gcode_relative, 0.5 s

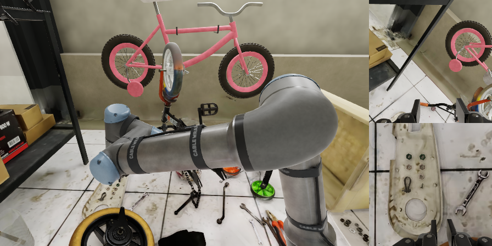R 478 155 174, 17 17 -97, -19 -96 -20, 16. L 444 283 736, 84 4 -55, 38 -76 52, 48. Camera -127 -11 705, 88 -15 -45, -17 -99 0

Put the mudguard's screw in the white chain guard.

M2
